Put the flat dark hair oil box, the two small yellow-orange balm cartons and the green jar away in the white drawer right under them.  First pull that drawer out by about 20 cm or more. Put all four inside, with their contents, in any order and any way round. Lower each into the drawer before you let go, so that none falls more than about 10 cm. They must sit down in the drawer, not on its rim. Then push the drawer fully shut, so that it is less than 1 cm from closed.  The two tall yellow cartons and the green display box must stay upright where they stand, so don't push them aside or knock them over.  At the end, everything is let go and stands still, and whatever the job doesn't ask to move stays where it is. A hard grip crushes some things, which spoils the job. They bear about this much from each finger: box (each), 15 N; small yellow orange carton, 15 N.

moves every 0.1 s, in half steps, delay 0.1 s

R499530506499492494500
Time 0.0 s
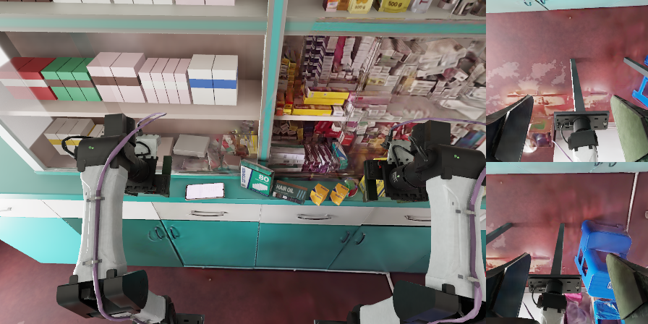C547 R594640345501588548600500497087 L436642349503590543600499495087

R496558515501484488500
R497548512501486488500
R496538521510482483500
R501534526518480478500
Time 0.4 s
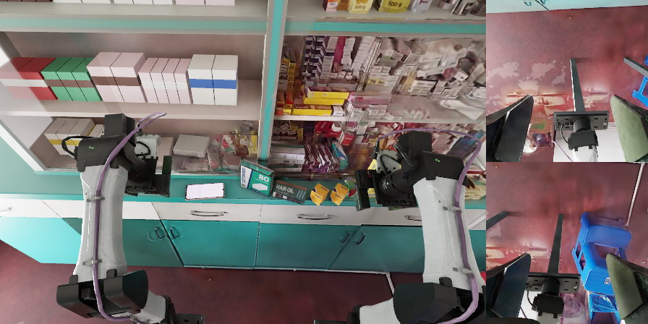C547 R593651346500591542600498503087 L436642349503590543600499495087

R499558524515476476500
R499562530515474474500
R502560538517472474500
R502558540519472472500
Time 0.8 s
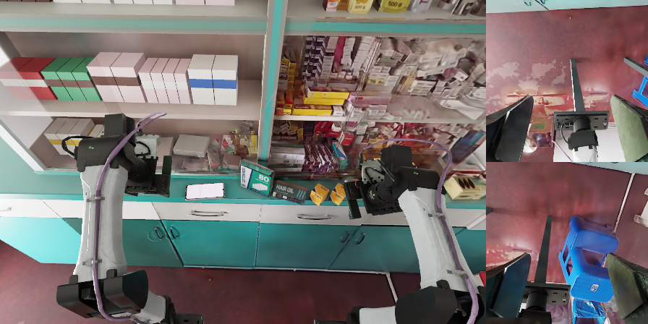C547 R591666347502591541598490516087 L436642349503590543600499495087

R504528534518480478500
R504528534520480478500
R504532536520478478500
R499558530515474476500
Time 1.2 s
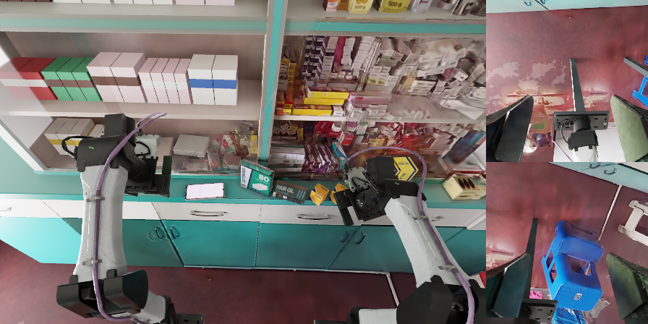C547 R591675349505590544595483525087 L436642349503590543600499495087

R501534526514480480500
R502532532518480480460
R502538538520478478460
R498560532515474474472
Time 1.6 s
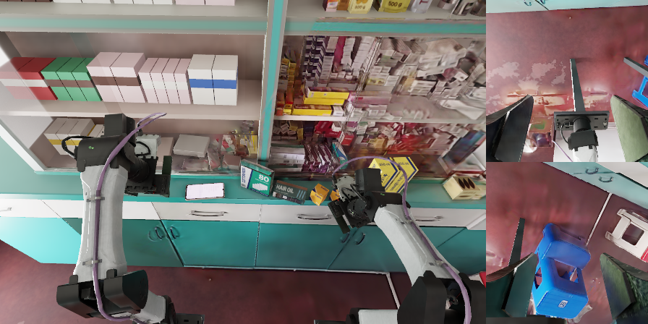C547 R590686351507589545591476535061 L436642349503590543600499495087

R499536530514480480495
R500536536516480480500
R500546538516478478500
R495570531511474475500
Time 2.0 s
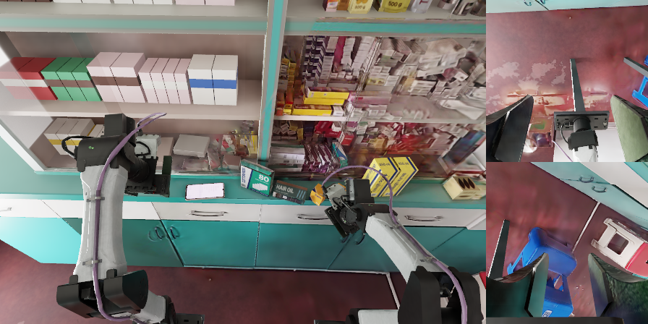C547 R589695352509587549584467543045 L436642349503590543600499495087

R495578529511470473500
R496572537515470472500
R496558541519472474500
R493556545521470474500
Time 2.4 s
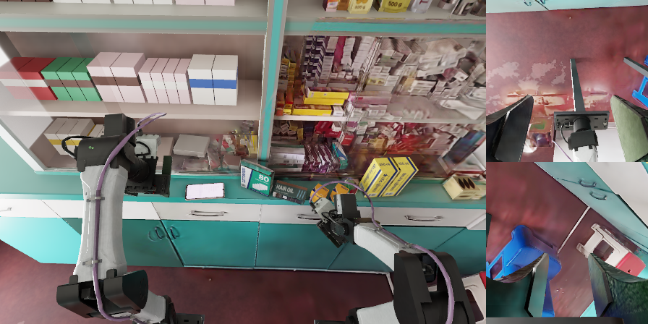C547 R587712352510586550571459557045 L436642349503590543600499495087

R491558545523468473500
R493546543521472476500
R493546543523468473500
R490546551527464471500
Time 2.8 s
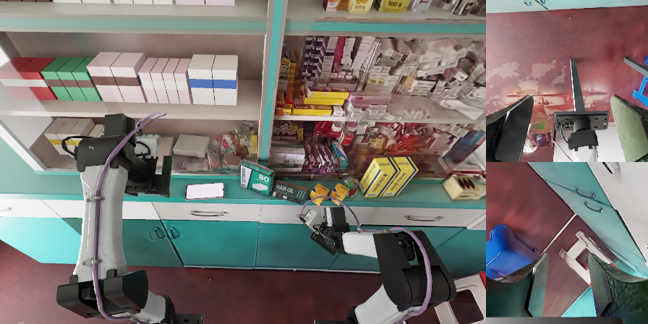C547 R586725354511584554557450565045 L436642349503590543600499495087

R491530543524472477500
R489528545526470477500
R488520556531466474500
R484528560531462470500
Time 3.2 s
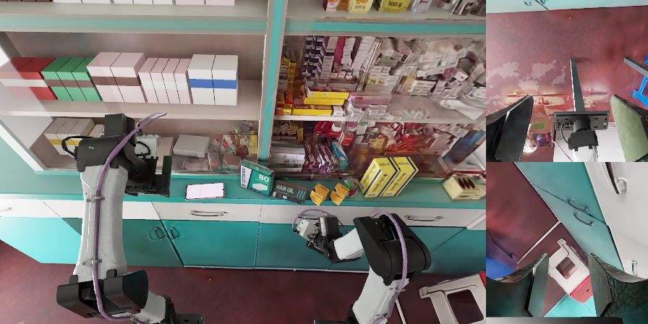C547 R584734357510579560541441570045 L436642349503590543600499495087

R482526556531458468500
R482498578537458472500
R482480589539462474500
R483470582536468480500
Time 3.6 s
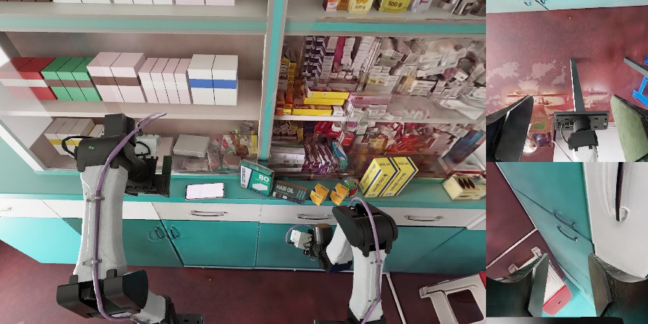C547 R583742360508575566521434572045 L436642349503590543600499495087

R483468580531476487500
R486472570525482491500
R486478560519486494500
R489486547514488496500
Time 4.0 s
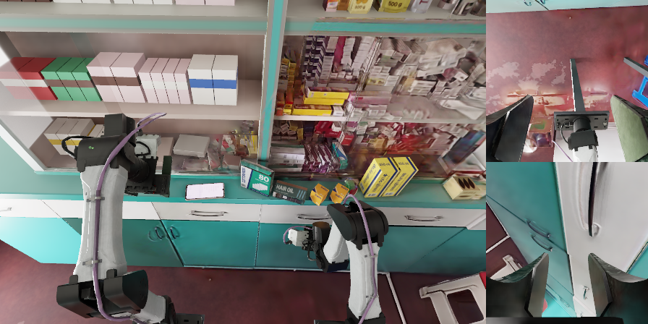C547 R582740370506566575507425566045 L436642349503590543600499495087

R490490539512490497500
R492492537510490499500
R494492537510492499500
R496492537510492499500
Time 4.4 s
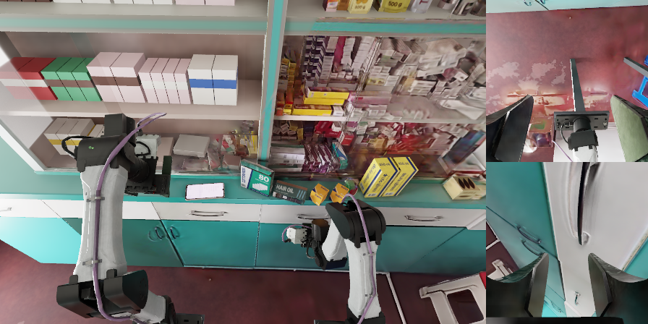C547 R581740373504564577503423564045 L436642349503590543600499495087

R497492530508494499500
R496494523508496499500
R498494518506498501500
R498494516506498501500
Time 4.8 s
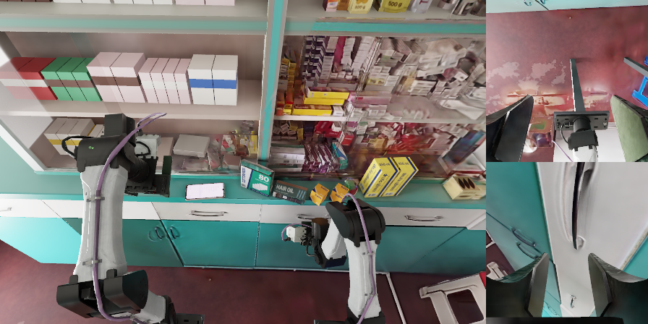C547 R580740375503564577502423564045 L436642349503590543600499495087

R498492518506498501500
R498492516506498501500
R498494514506498501500
R499496508
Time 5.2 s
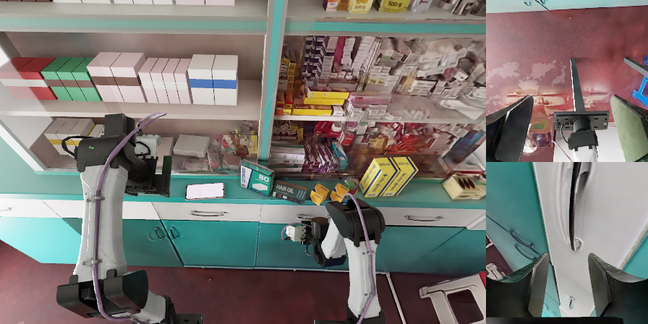C547 R580739376503562578502422562045 L436642349503590543600499495087

R500498504
R500498504
hold
hold
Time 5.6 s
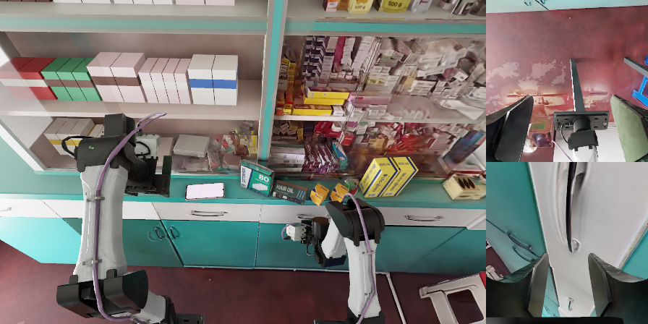C547 R580739377502561579502421561045 L436642349503590543600499495087

hold
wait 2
R504518514
R507536527
R511550541
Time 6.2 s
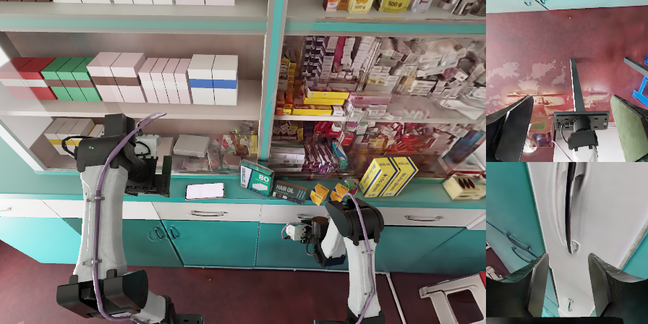C547 R580742379502561579502421561045 L436642349503590543600499495087

R509552543
R505538542
R500528536
R499514524
